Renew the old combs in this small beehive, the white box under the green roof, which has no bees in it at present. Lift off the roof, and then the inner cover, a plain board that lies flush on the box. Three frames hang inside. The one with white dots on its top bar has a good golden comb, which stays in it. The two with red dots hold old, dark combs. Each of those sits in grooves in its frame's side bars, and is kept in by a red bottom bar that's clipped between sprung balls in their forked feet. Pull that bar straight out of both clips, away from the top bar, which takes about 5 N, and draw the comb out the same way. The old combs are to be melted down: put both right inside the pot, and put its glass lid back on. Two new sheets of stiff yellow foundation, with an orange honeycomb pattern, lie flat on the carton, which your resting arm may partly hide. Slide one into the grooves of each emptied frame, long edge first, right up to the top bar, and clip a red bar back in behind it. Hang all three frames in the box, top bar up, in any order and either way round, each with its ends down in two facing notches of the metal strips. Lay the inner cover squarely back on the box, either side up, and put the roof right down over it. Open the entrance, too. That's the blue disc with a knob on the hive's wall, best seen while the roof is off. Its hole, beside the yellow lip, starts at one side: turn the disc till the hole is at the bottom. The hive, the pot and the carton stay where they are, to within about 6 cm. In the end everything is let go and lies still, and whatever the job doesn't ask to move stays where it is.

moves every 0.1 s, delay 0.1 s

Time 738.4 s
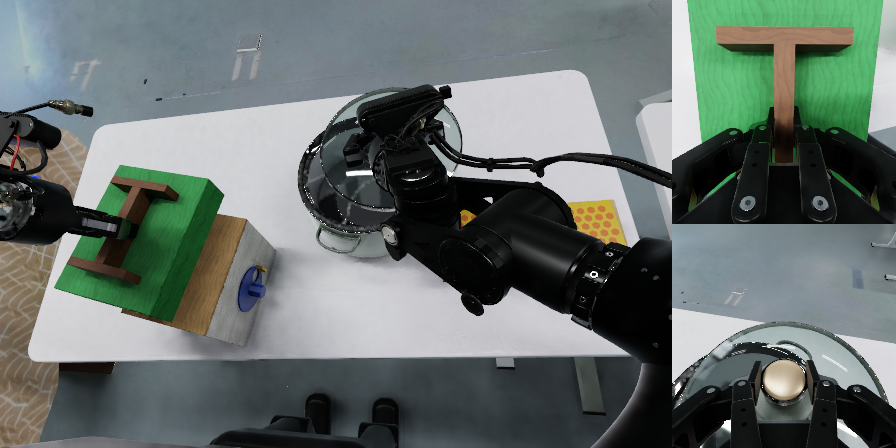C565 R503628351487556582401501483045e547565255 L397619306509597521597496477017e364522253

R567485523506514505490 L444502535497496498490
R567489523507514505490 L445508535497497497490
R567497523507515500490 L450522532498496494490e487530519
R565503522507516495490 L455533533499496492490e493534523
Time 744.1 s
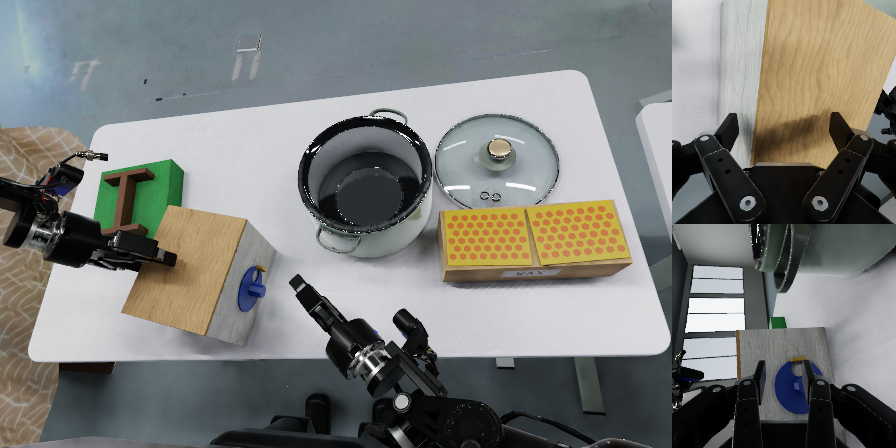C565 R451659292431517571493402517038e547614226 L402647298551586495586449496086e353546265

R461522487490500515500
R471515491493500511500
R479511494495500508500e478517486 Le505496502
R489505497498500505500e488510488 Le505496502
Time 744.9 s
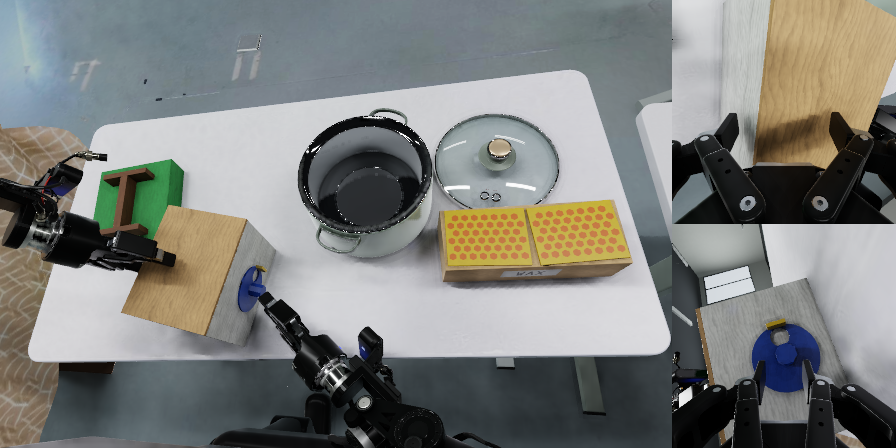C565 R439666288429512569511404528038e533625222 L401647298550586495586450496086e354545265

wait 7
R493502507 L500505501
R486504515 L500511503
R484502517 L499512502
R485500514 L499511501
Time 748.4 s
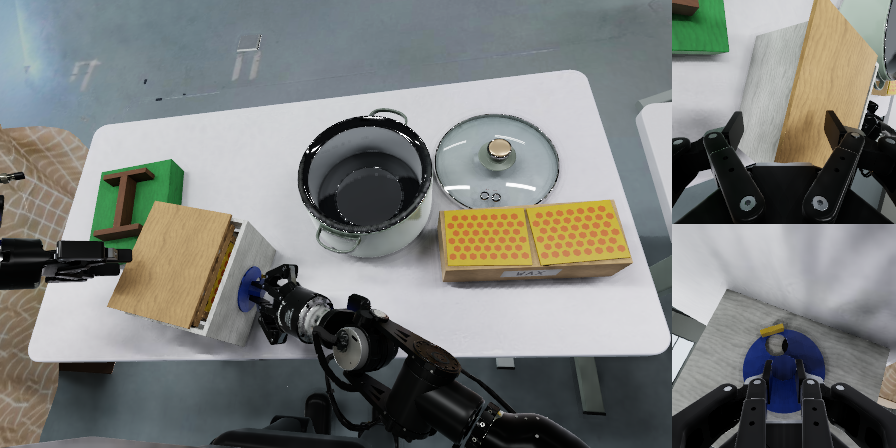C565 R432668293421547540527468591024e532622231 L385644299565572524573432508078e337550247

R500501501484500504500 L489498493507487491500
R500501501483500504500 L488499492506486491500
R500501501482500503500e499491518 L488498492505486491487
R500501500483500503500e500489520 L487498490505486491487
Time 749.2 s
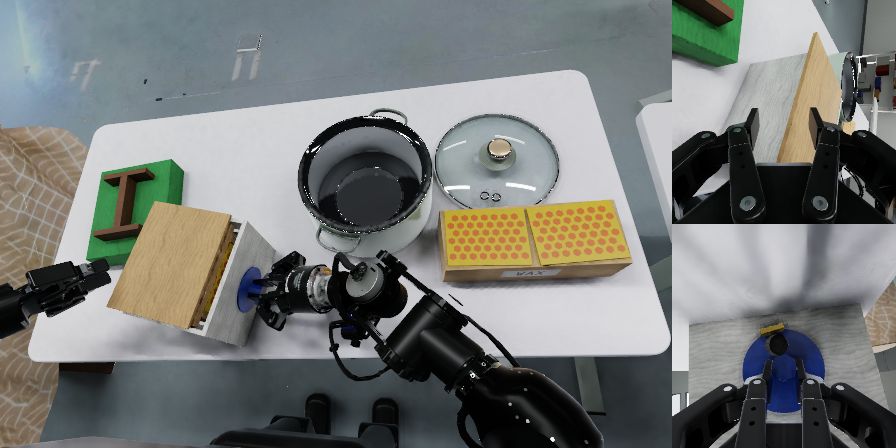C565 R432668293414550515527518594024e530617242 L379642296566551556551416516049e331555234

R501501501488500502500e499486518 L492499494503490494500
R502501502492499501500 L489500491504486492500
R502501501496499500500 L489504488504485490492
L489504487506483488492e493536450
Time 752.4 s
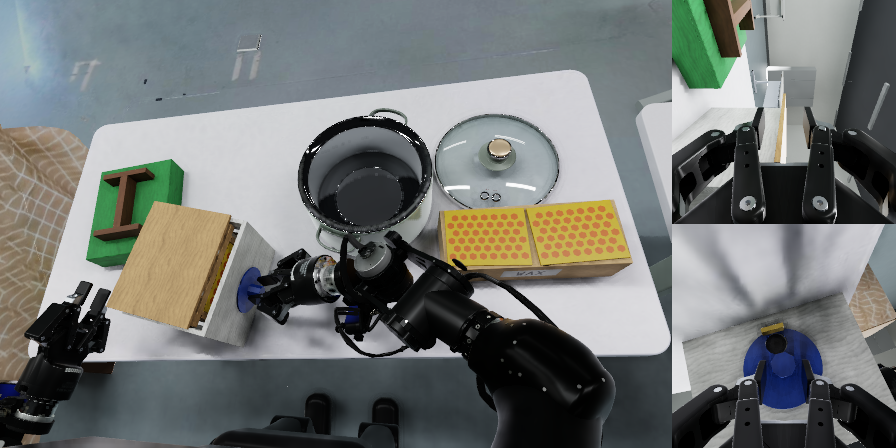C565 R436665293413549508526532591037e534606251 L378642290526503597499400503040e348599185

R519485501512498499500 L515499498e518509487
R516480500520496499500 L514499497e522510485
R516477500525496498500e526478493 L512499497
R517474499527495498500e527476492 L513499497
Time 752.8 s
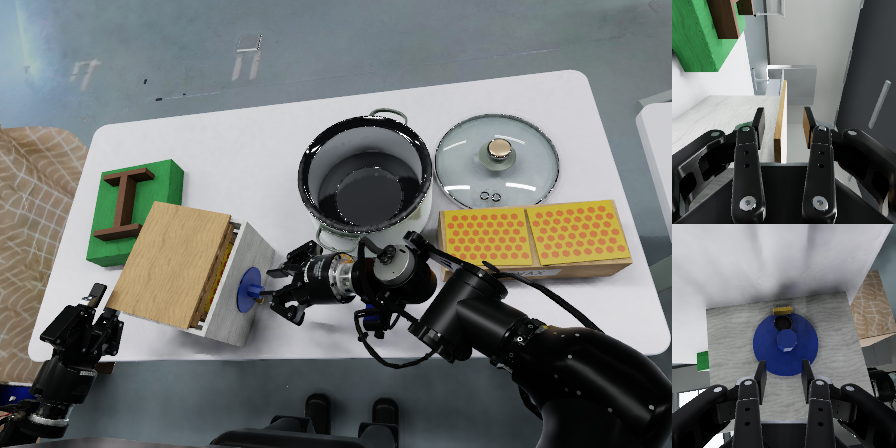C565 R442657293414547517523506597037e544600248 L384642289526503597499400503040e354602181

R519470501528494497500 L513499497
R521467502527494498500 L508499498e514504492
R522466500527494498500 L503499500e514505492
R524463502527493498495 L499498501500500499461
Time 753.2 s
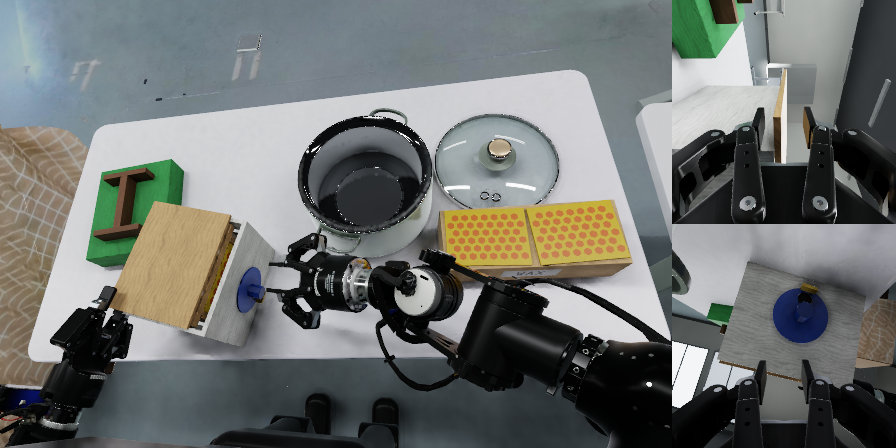C565 R449644293413541527513466593037e553591243 L387642288526503597499400504040e357603179

R525459502527493498495 L500498501500500500461
R527458505528493499494 L500499500500500500474e509503496
R528458503527493499500 L500498500500500500494e511504495
R527461504527494498500 L499499500500499500494
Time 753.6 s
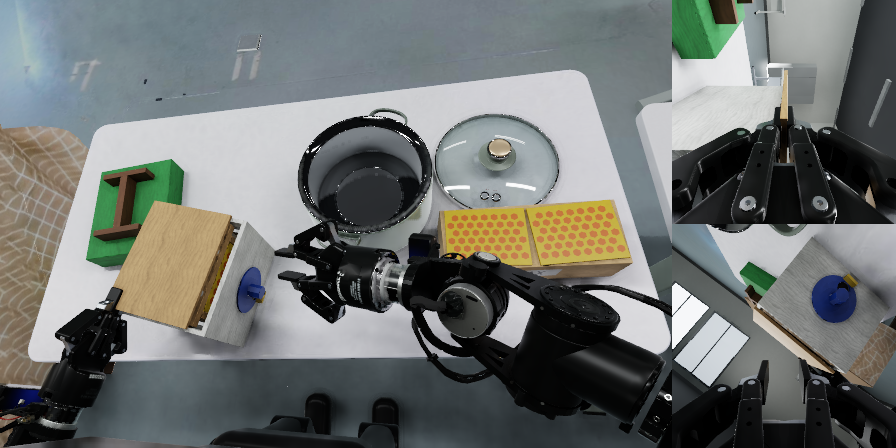C565 R459627294410531532503432574031e561582236 L387642288527504596498400504007e360604178

R525463504528495498500 L500499501501499500494
R523467504527494498500 L499489501
R523469503526494498500 L498479502
R522472504526494499500 L488482507502500495494e502499498
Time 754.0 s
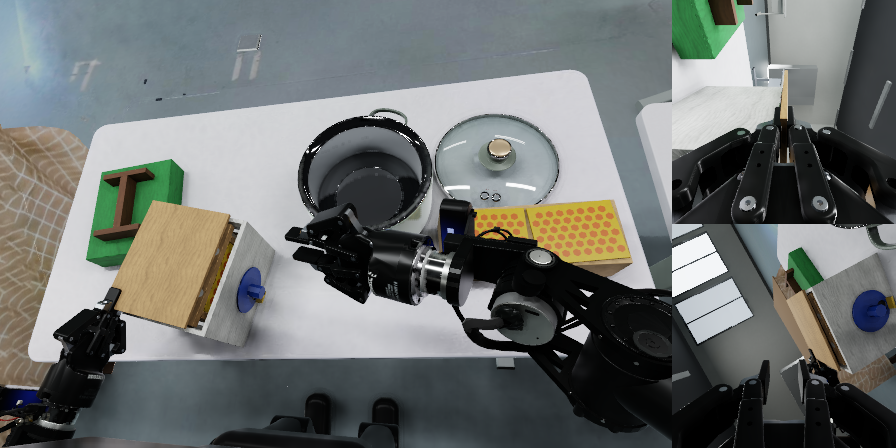C565 R467611295408519533495409540030e565576229 L387639288526504597498400504007e361604177

R520474503525494499500 L478491511503499491494e502507505
R517480503520495499500 L459500521501494491494
R514483502516496499500 L449504528499491493494
R510489501512497499500 L445508534498488496494
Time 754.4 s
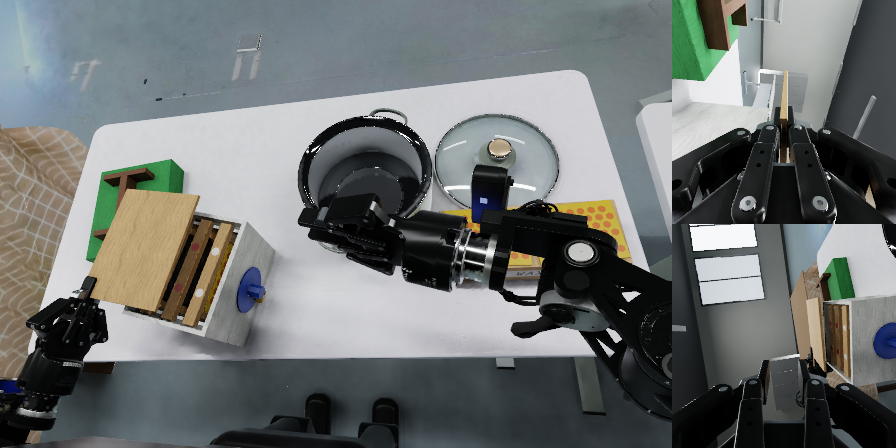C565 R474601296405510530492401509030e566574225 L372639295519501598486401504007e360607181

R507492501508498500500 L446511536498485498494
R504498501503499500500 L452516535499485503494e507527528
R502501500 L459521532501487506494e509528532
R501502499 L469522526501490507494
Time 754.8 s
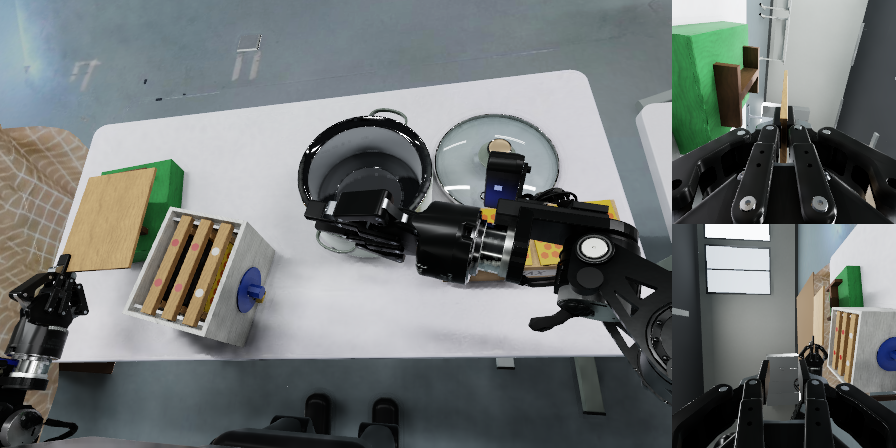C565 R476599296405508530492400502030e566574225 L352647309499504600488401504007e360614191

R500502499 L476520522501492509494
L488517514501496506494
L496515508501498502494
L500513504
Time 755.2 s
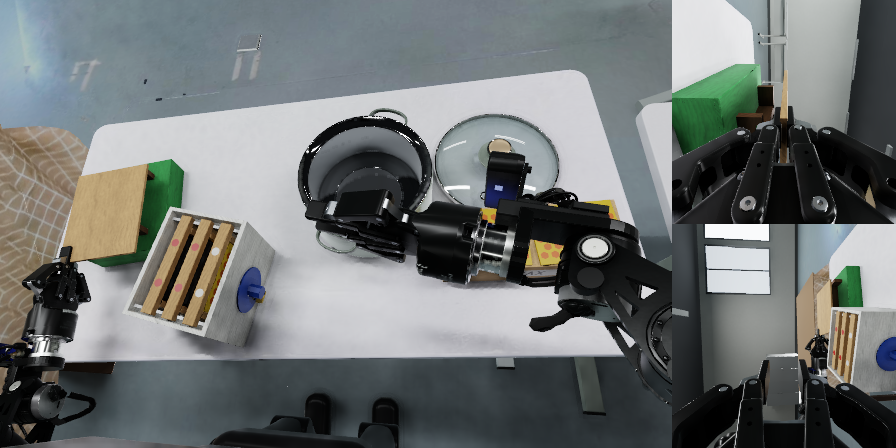C565 R476599296405508530492400502030e566574224 L345655314491504600497400503007e362620199

L501512503
L501506502
L502500502e506504502
L502497502501500500527e505503501
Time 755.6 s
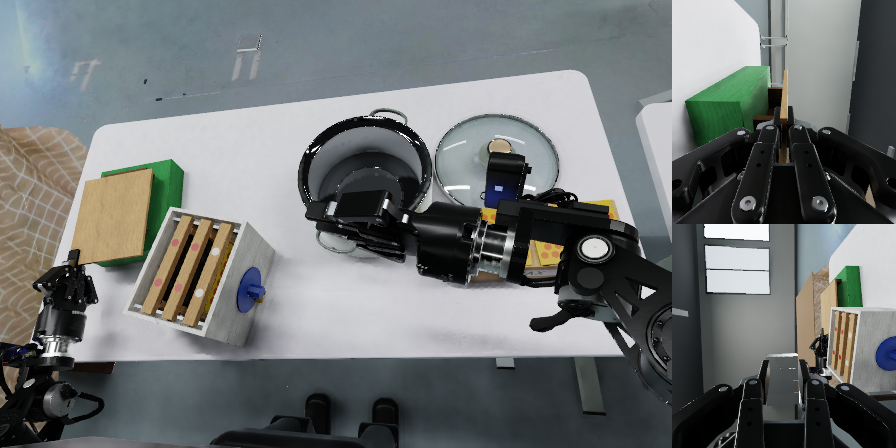C565 R476599296405508529492400502030e566574224 L346659315491504600497400503007e363622202

L501498502501500500527
L500497503501500500521
L500498502500500500505
L500498502
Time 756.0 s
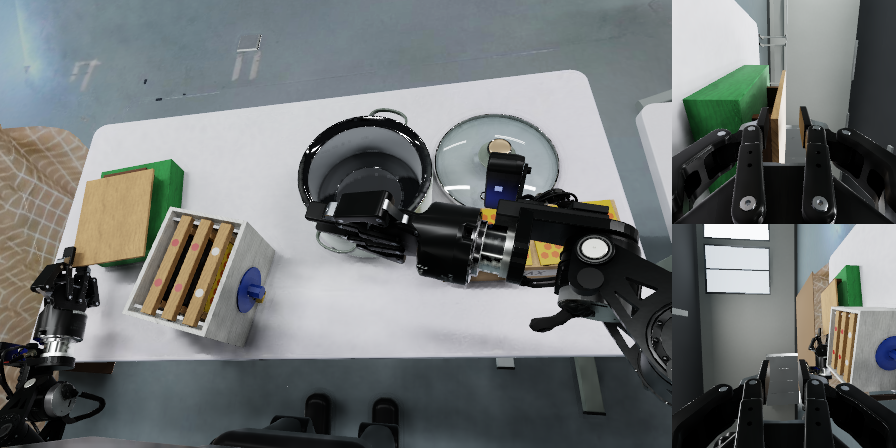C565 R476599296405508529492400502030e566574224 L346659315491504600497400503033e364622202

L500498502
hold
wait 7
L502499486
L504498473
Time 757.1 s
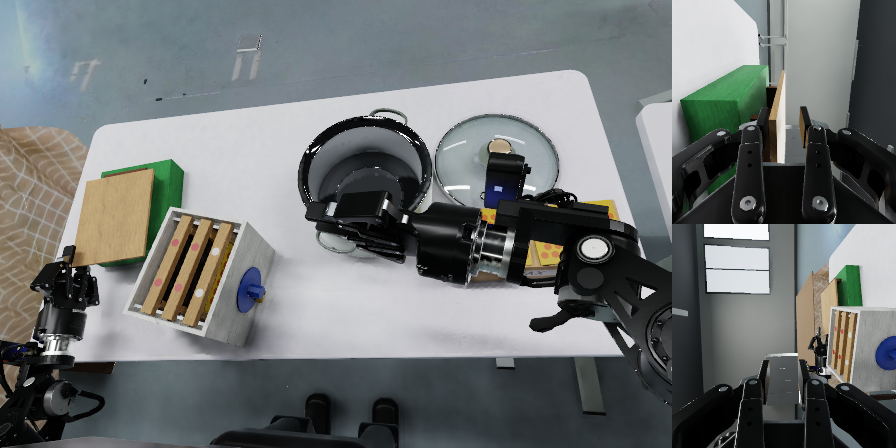C565 R476599296405509529492400502030e566574224 L346657314491503600497400502033e364621200

L504500468499500501500
L505500472499501501500
L509496482496506506500
L514492490493510510500
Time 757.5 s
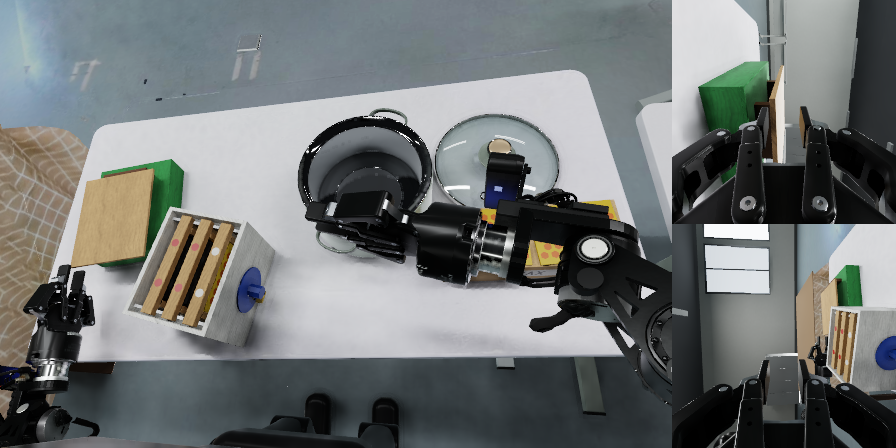C565 R476599296405509529492400502030e566574224 L348657304494505600501400505033e363617192

L518487494491514515500e485480483
L522486494489517518500e481476484
L522484496488518518500
L523484497488519518500
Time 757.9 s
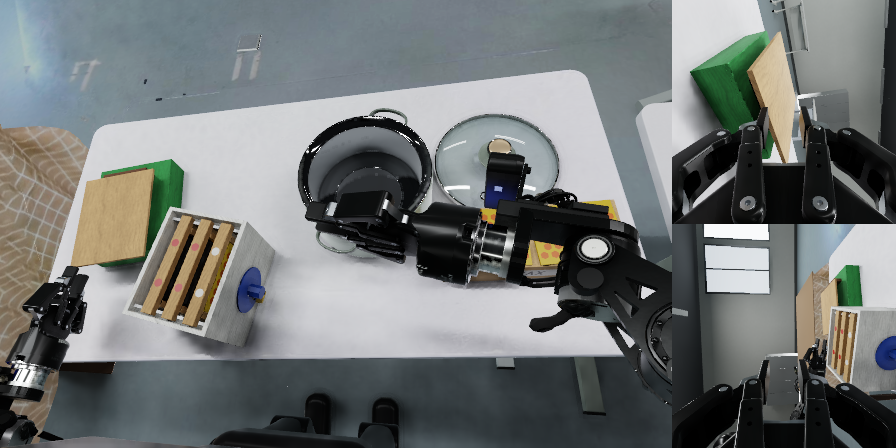C565 R476599296405509529492400502030e566574224 L357652301513521597526405517033e356608187

L525484499488519518500
L526486500487519518500
L527486503487520517500
L527485505486520517500
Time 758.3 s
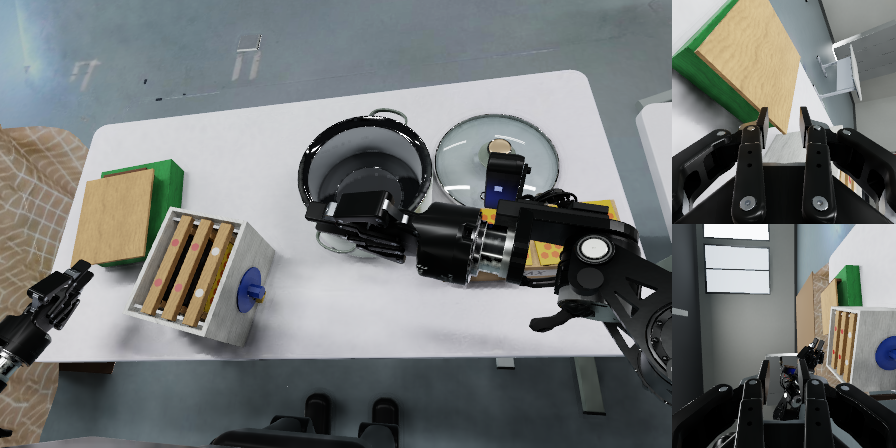C565 R476599296405509529492400502030e566574224 L366648301530544585553419523033e344597190

L528483507487519517500
L530481509488520517500
L522486507491514513500
L515489506495509509500
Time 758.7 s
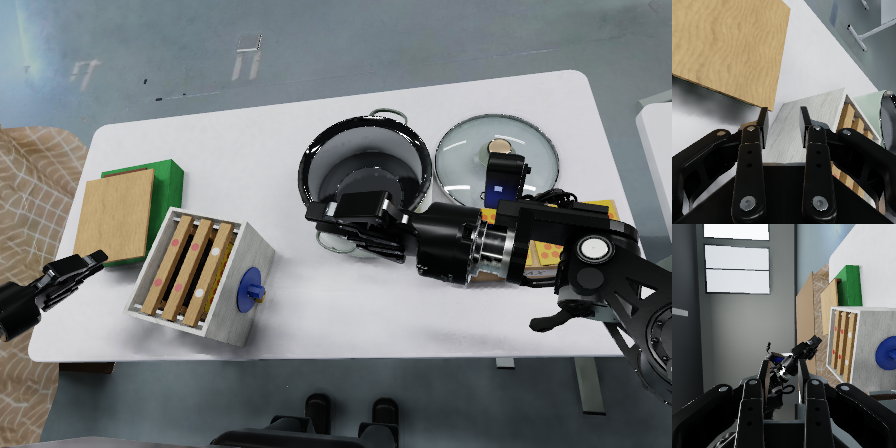C565 R476599296405509529492400502030e566574224 L375642303536565567575437521033e334588202

L512495502495507506500
L512494502496507506500
L511494503496507506500
L512493503496507506500e492479525
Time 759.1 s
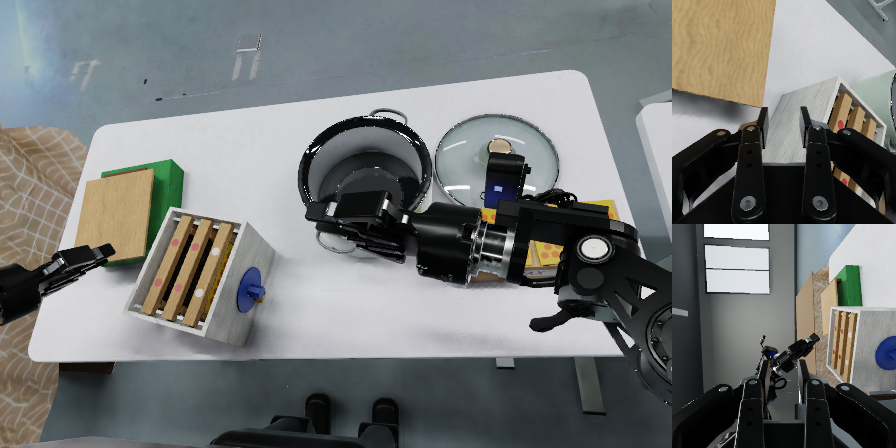C565 R476599296405509529492400502030e566574224 L380641303536572559581445519033e331583211

L511494503496507506500e492476526
L510495502496507507500
L511494502496506507500
L513494502497506507500e499489524
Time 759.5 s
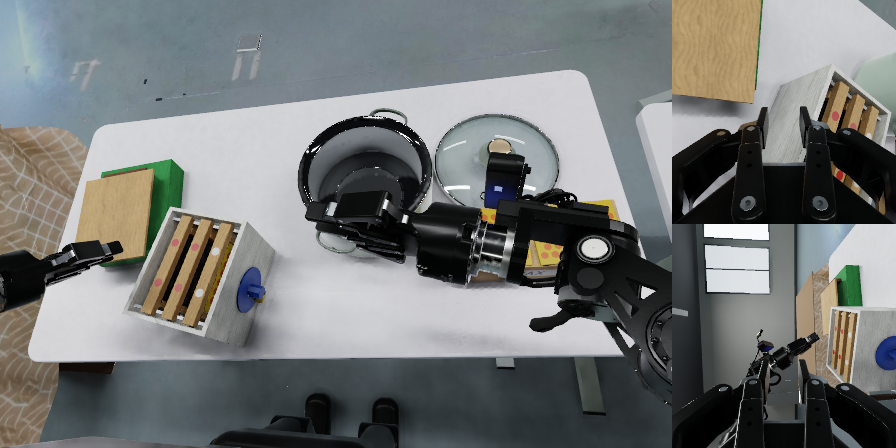C565 R476599296405509529492400502030e566574224 L383639304533579551587453516033e329578221

L514493502497507506500e500488524
L511493502496507507500
L515494502496508508500
L518495502496509509500
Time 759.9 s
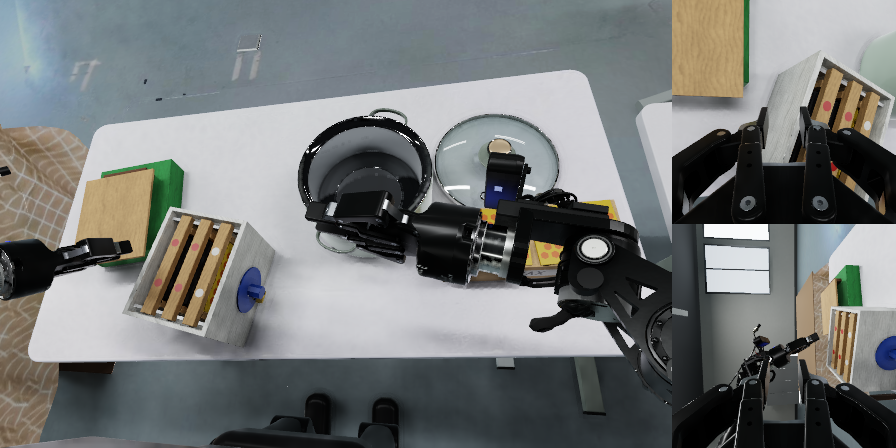C565 R476599296405509529492400502030e566574224 L389639302531586541592462510033e330572231

L518493503497510510500
L519492503497510511500e518455543
L521494502497511512500e524453544
L523497500498512513500e530454545
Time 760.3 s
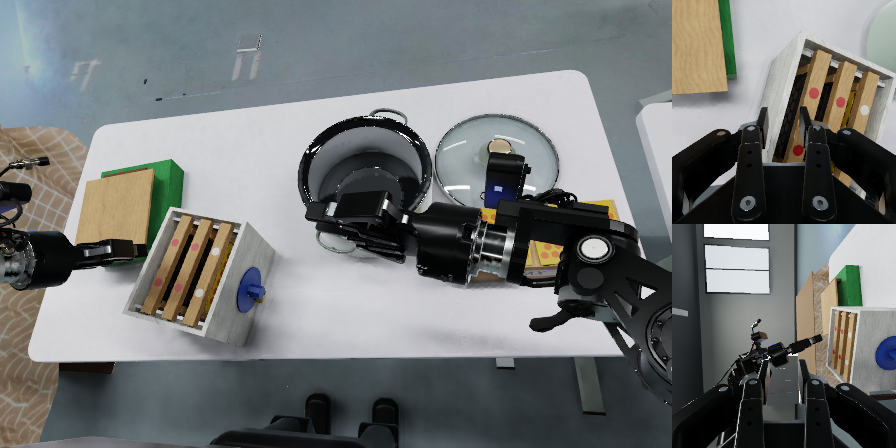C565 R476599296405509529492400502030e566574224 L396639301526591533596472502033e335559245

L524498500498512513500e536457543
L524498499499512513500e539463539
L527502497499512512500
L529508493498513512500
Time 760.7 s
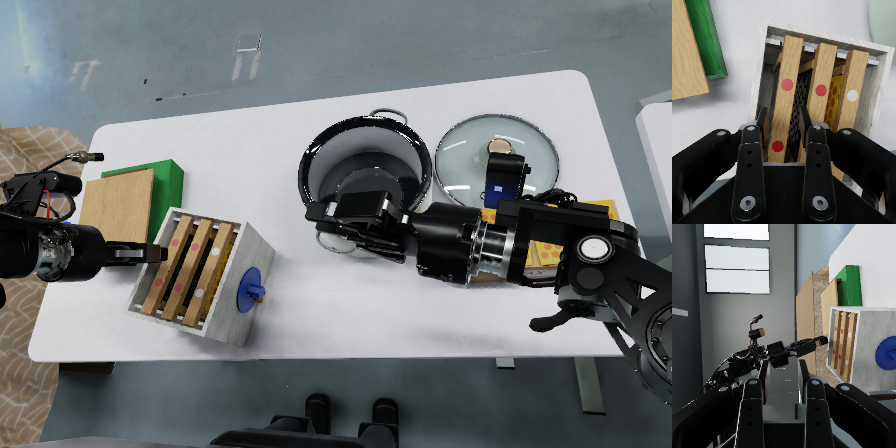C565 R476599296405509529492400502030e566574224 L405640299515595527599488488033e349546260

L525508493498511510500
L518506495499508508500e539484519
L509503498500504504500e522490509
L504500500
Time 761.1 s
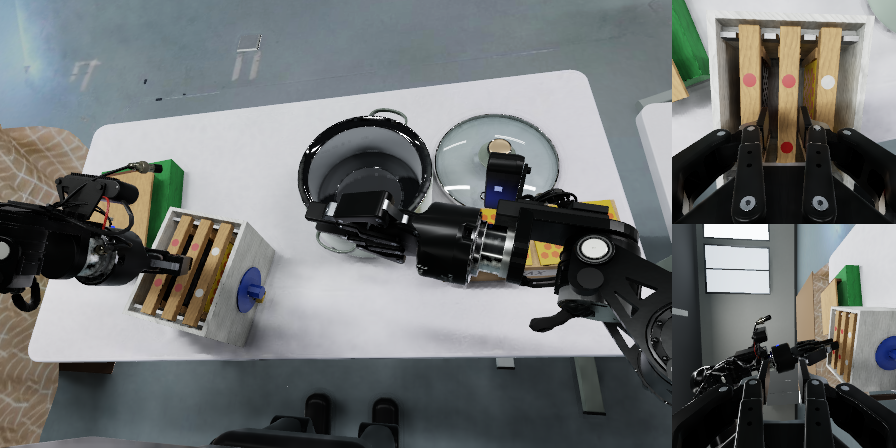C565 R476599296405509529492400502030e566574224 L412642297507597524597499477033e362540268

hold
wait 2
L501508499
L501516498
L500520496
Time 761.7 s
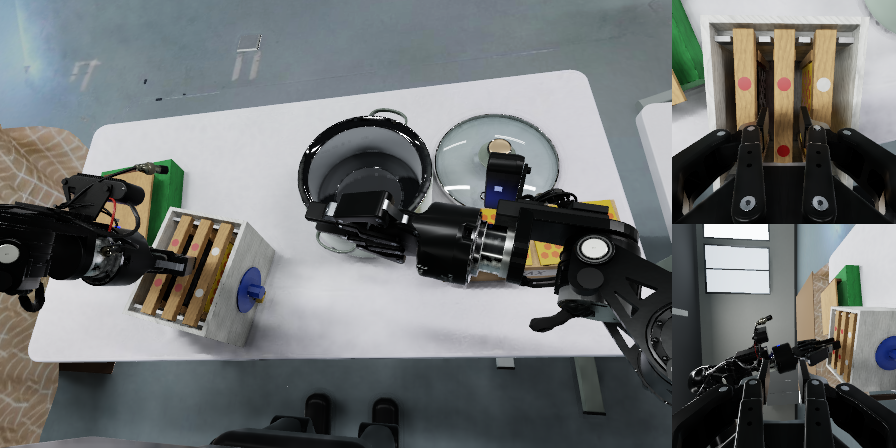C565 R476599296405509529492400502030e566574224 L412645297507597525597499477033e365540269

L500518497e518497508
L500510498e516493504
L499502500
L500500501500500500467
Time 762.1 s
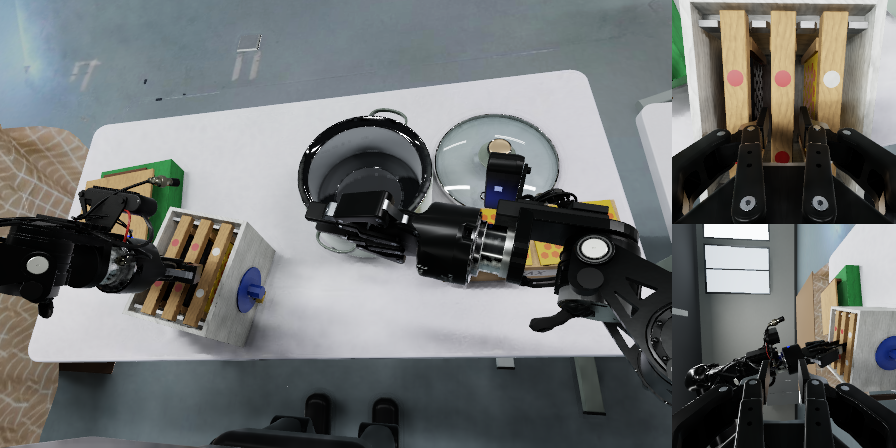C565 R476599296405509529492400502030e566574224 L412649296507597524597499477033e368540271

L500500500500500500467
L500500500500500500480
L500500499500500500480
L500500499500501500480
L500489499
L500477499
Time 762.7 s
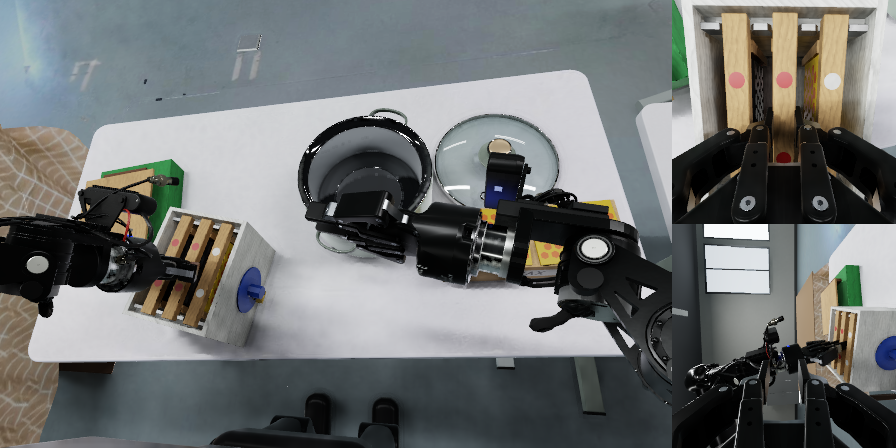C565 R476599296405509529492400502030e566574224 L412648296507597523597499477021e368538270

L501463501e502469480
L501455501e504463474
L501450503
L501451503
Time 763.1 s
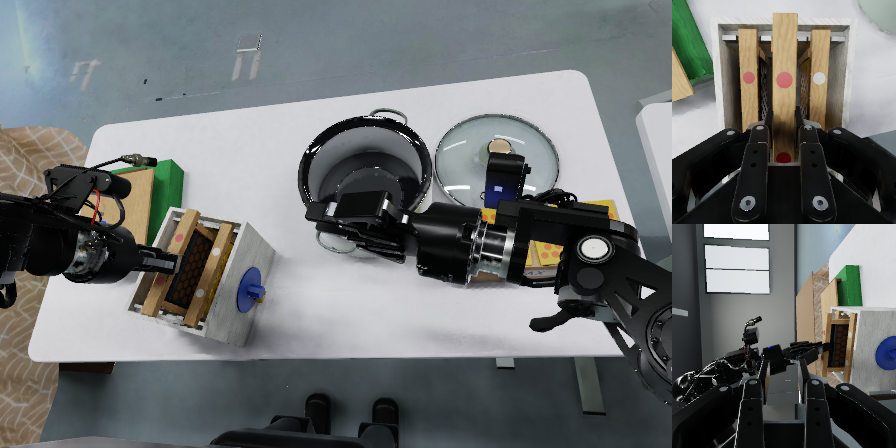C565 R476599296405509529492400502030e566574224 L412632296507597523597499477021e368528262

L501453503
L501453504e505474470
L501461503e509476472
L501468504502500500490
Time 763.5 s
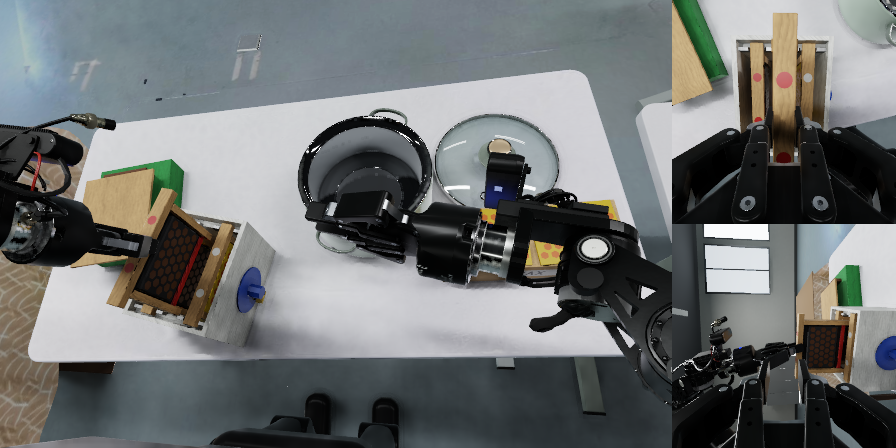C565 R476599296405509529492400502030e566574224 L412614296507597523597498477021e366520252

L504481502499499494490
L507489502498499488490
L511492501495499480490e478508493
L514493501493499475490e473514495
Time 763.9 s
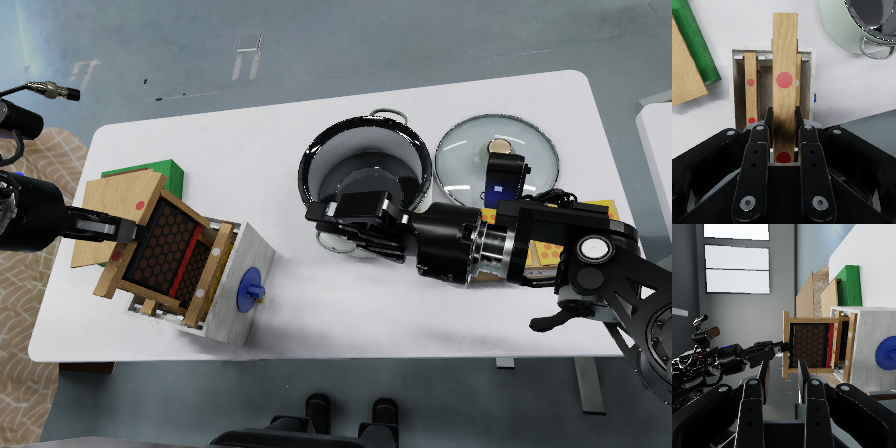C565 R476599296405509529492400502030e566574224 L416608296524595519596481477021e362520247

L514493503494497474490
L516496501494497473490
L516497500494497473490
L515498500494497473490
